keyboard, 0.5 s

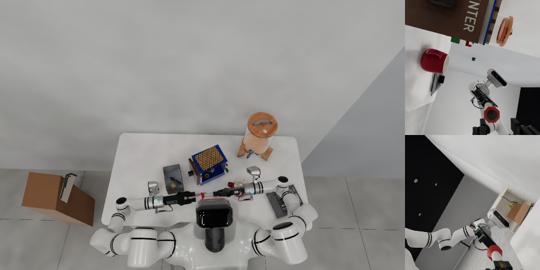R 61 1150 337, -99 2 -14, -5 87 49, 9. L -47 1146 321, 99 -1 13, -4 -97 26, 44. Camera 1396, 0 87 50, 100 0 0

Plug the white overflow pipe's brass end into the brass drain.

R> a1 r1 s1 j1 x9 L> d7 f1 w2
